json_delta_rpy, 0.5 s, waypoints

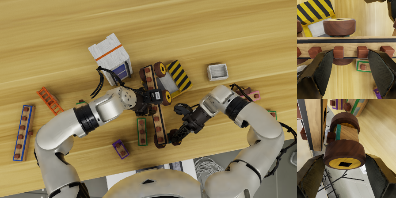R 146 -105 104, -44 69 -57, 30 -48 -82, 51. L 258 -48 138, -1 -50 -87, -100 1 1, 45. Camera 126 -11 894, 19 -4 -98, -18 -98 0

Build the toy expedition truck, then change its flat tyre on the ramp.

{"right": {"position": {"x": 0.4, "y": 3.4, "z": 4.8}, "grip": 0.14}, "left": {"position": {"x": -0.2, "y": 0.0, "z": -0.2}, "grip": 0.00}}
